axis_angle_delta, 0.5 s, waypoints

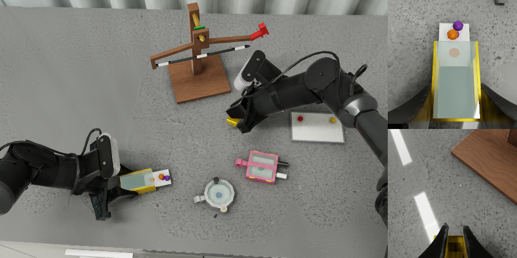R 392 -43 61, 14 67 -73, 88 -42 -22, 12. L 232 174 25, 15 -61 -78, -96 -28 3, 40. Camera -1 -5 715, 46 7 -88, 6 -100 -4

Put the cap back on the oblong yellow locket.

right position: -5.7 -0.6 1.5; rotation: 0.07 0.69 -0.72 42.2; gripper: 0.0
left position: -0.3 -1.2 2.8; rotation: -0.76 -0.54 -0.35 3.4; gripper: 0.0
